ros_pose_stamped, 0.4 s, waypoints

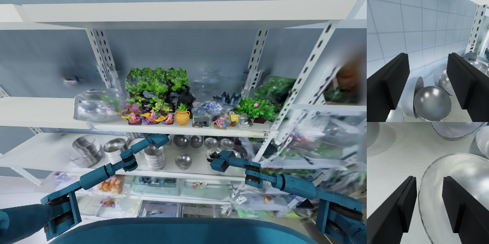R 552 -182 50, 59 48 -65, 69 -71 11, 27. L 655 94 224, 73 -68 -4, -68 -73 2, 40. Base. Camera 58 1 712, 81 0 -58, 1 -100 0
right_pose: {position: {x: 0.5522, y: -0.1822, z: 0.0497}, orientation: {x: -0.831, y: -0.364, z: -0.405, w: 0.110}}
right_gripper: {position: 0.0271}
left_pose: {position: {x: 0.6552, y: 0.0943, z: 0.2240}, orientation: {x: 0.674, y: -0.258, z: 0.642, w: 0.260}}
left_gripper: {position: 0.0397}
base: {forward: 0.0000, left: 0.0000, turn_left: 0.000}

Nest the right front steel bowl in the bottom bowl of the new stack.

right_pose: {position: {x: 0.5499, y: -0.1788, z: 0.0456}, orientation: {x: -0.832, y: -0.367, z: -0.402, w: 0.108}}
right_gripper: {position: 0.0000}
left_pose: {position: {x: 0.6551, y: 0.0944, z: 0.2239}, orientation: {x: 0.674, y: -0.258, z: 0.642, w: 0.259}}
left_gripper: {position: 0.0400}
